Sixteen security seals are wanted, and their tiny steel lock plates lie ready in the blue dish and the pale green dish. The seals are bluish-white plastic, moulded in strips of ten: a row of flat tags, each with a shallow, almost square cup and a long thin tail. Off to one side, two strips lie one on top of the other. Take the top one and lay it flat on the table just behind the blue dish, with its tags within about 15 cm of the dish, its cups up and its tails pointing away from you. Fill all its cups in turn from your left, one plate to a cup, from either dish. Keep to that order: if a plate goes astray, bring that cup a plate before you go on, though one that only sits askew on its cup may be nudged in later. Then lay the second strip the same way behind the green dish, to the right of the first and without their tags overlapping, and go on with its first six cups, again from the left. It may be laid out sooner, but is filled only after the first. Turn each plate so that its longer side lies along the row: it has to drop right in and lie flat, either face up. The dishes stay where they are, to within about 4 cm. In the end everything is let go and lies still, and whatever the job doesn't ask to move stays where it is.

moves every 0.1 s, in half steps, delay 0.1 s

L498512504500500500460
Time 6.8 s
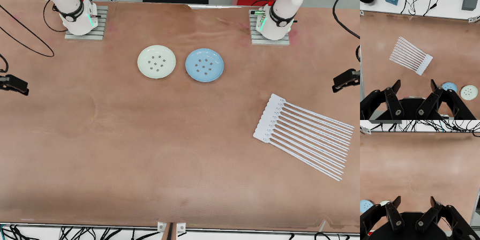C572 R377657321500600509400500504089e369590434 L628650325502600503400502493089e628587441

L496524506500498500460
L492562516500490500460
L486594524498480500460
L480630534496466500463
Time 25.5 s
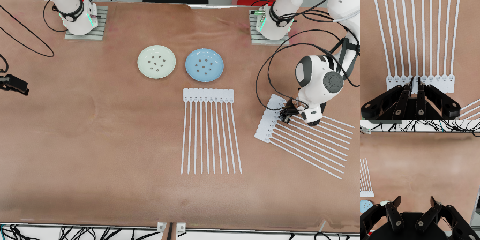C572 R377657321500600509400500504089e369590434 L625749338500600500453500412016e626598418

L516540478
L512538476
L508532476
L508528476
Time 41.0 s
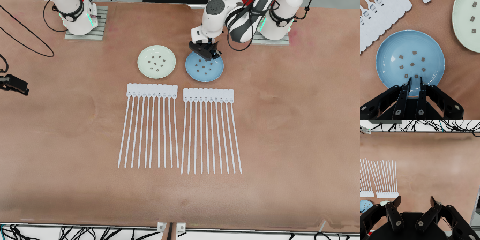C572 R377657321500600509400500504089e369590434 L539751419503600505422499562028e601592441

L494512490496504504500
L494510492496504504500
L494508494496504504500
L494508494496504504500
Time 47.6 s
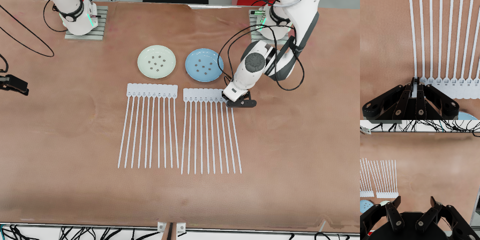C572 R377657321500600509400500504089e369590434 L568753359501600501400501499012e609599421

L500494508
L500494508
L502494506
L504494504
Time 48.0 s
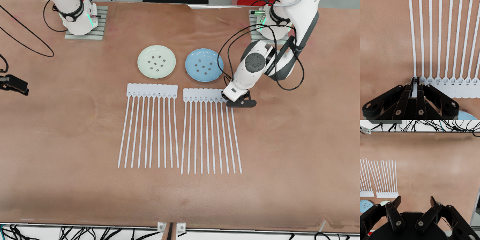C572 R377657321500600509400500504089e369590434 L567753360500600501400500499012e609599421

L504494502
L504498502
hold
hold
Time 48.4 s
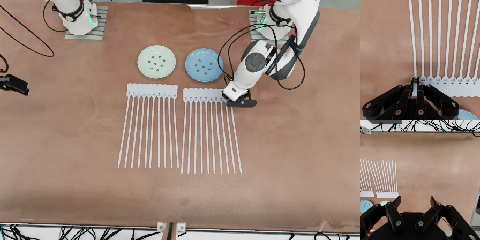C572 R377657321500600509400500504089e369590434 L567752360500600501400500500012e609598422

L502502504
L502502504
hold
hold
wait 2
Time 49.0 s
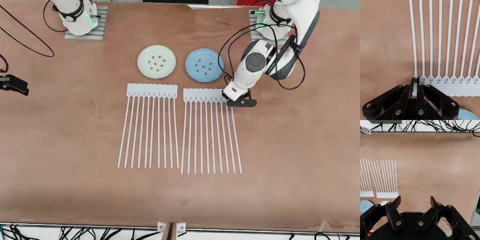C572 R377657321500600509400500504089e369590434 L568753360501600502400501500012e609598422

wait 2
L500502498e500502498
L502510498e498504494
L504514498e498506492
L504514498e498506492
L502512496
L500510494
L498510492
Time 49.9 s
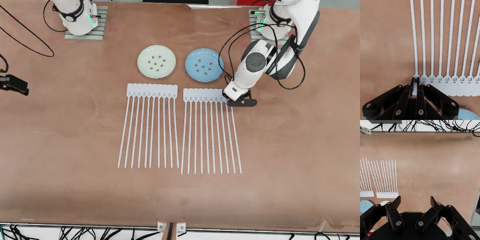C572 R377657321500600509400500504089e369590434 L568753361501600502400501500012e609598422

L500510494
L500510494
L500510496
L500508496
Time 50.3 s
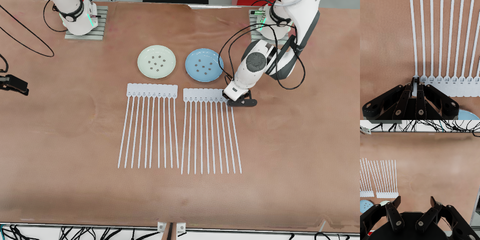C572 R377657321500600509400500504089e369590434 L568754360500600501400500500012e609599421

L500506496
L498502496
L498500496
L498498496
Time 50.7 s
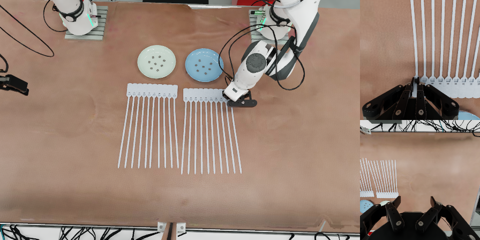C572 R377657321500600509400500504089e369590434 L569755360500600502400500500012e609599421

L498498496
L498498496
hold
hold
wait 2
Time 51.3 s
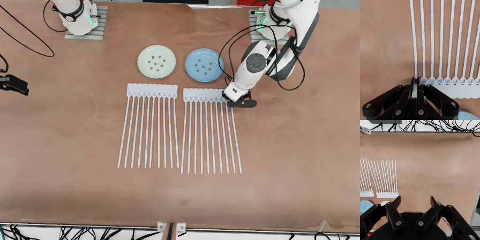C572 R377657321500600509400500504089e369590434 L568754360500600501400500500012e609599421

hold
L500500502500502500516
L500500502500500500516
L500500500500500500515
L500498500
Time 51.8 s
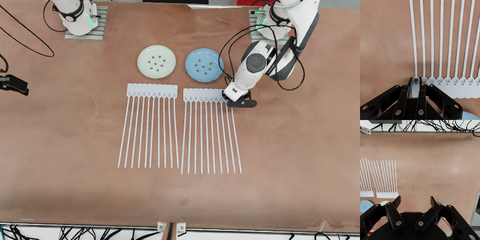C572 R377657321500600509400500504089e369590434 L568754360500600501400500500026e609599421

L498486504
L498472506
L478450538500508498500
L459430572500514498500
L435434619498524498500
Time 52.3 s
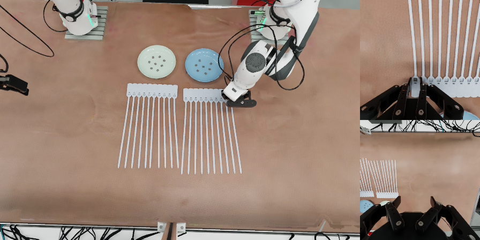C572 R377657321500600509400500504089e369590434 L567753361500600501400500502028e609598422

L426446655496530496500
L426462677496532494500
L430476683496532494500
L440490661496526496500
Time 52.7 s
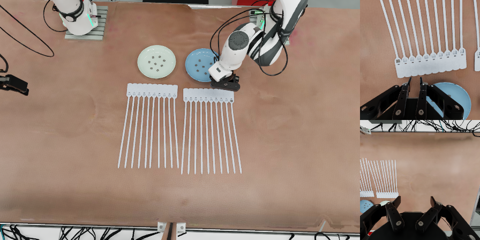C572 R377657321500600509400500504089e369590434 L552748380501600501402501519028e607594431

L447500639494520498500
L467514596494512500500
L481524566496506500500
L494528538
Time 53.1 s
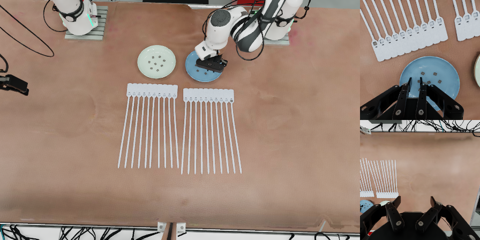C572 R377657321500600509400500504089e369590434 L543749401504600499405504532028e603593438

L498530522
L500528512
L502524508
L500516506
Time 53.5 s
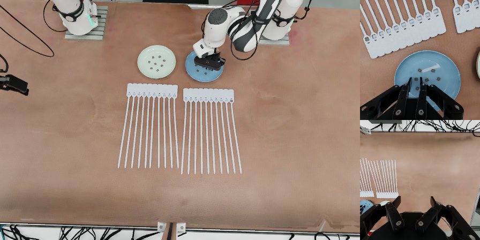C572 R377657321500600509400500504089e369590434 L542752404504600499406504534028e601594437

L498510506498496502500
L498506504498496502500
L496504504498496504500
L496504502498494504500
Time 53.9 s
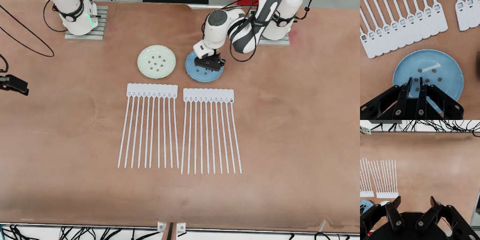C572 R377657321500600509400500504089e369590434 L542754404504600499406504534028e600595435

L498506504498494502500
L500506504498494502500
L500506504498494502500
L498506504498494502500
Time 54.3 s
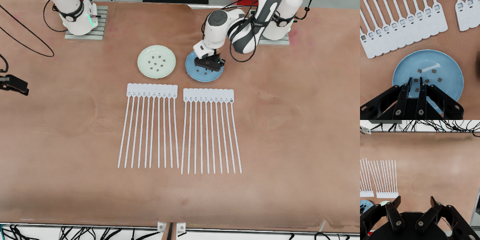C572 R377657321500600509400500504089e369590434 L542754404504600499406504534028e600595435

L498506504498494502500
L498506504
L498504504
L498504504
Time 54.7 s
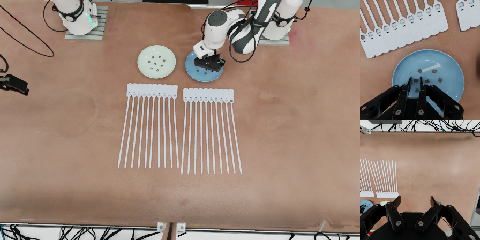C572 R377657321500600509400500504089e369590434 L542755404504600499406504534028e599595435

L496502502
L496502502
L498502504
L500502504
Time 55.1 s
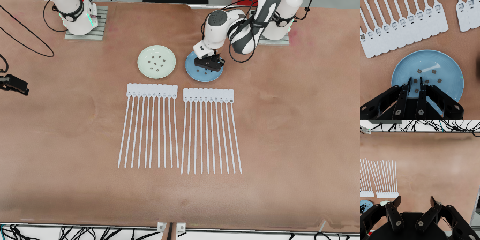C572 R377657321500600509400500504089e369590434 L542755404504600499406504533028e599595435

L502502504
L504502504
L504502504
L504502504
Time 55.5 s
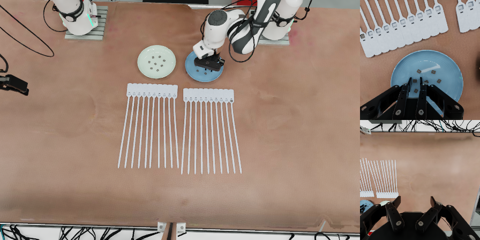C572 R377657321500600509400500504089e369590434 L541755404503600498405504532028e599595435

L504502504500502500484
L504502504500502500484
L506502504500500500485
L508504504
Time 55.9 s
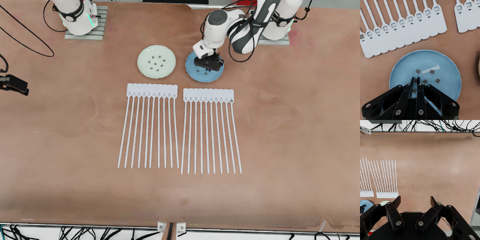C572 R377657321500600509400500504089e369590434 L541755405502600498405503532013e599595435

L510502504
L510500504
L510488504
L510474504
L524450474502496498500
L537424442502490500500
L559426393502480500500
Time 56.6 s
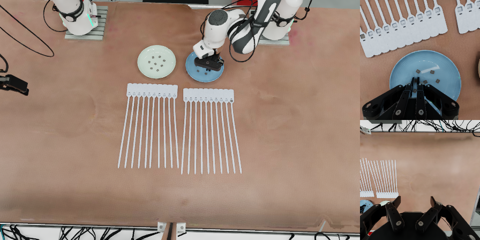C572 R377657321500600509400500504089e369590434 L541754403502600498405503530012e600595435

L575436355502474502500
L580456337504468502500
L578474333506464502500
L565492353508468502500
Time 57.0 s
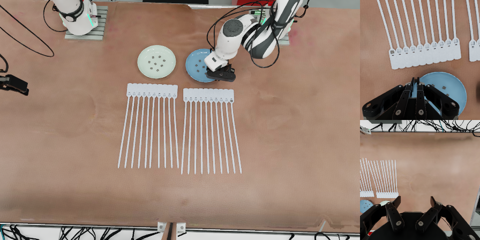C572 R377657321500600509400500504089e369590434 L552747383501600497401502515012e607593434

L547506374508476502500
L523522410508486502500
L509532436510492504500
L498532462510498502500
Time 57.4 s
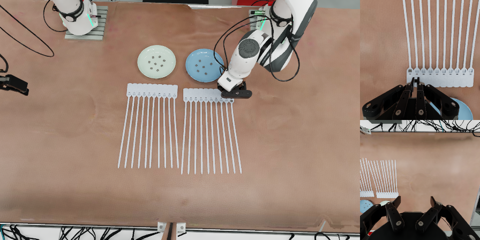C572 R377657321500600509400500504089e369590434 L562748364501600497400501501012e609595428

L492528474508500504500
L490518482506502504500
L490510484504502504500
L490500486
